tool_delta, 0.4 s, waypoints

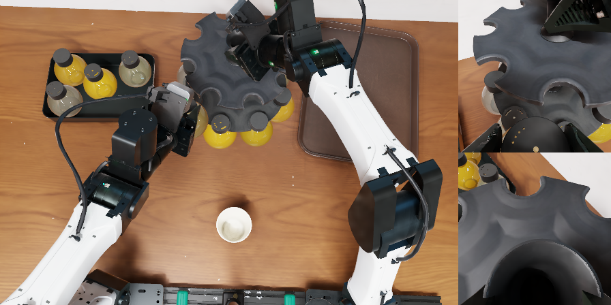R 25 665 456, -61 63 49, 60 -4 80, 38. L -70 664 325, 40 40 82, 90 2 -44, 42. Camera 905, 2 94 33, 100 -2 0

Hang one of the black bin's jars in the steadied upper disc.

R494499503501497501494 L501516509499501498495
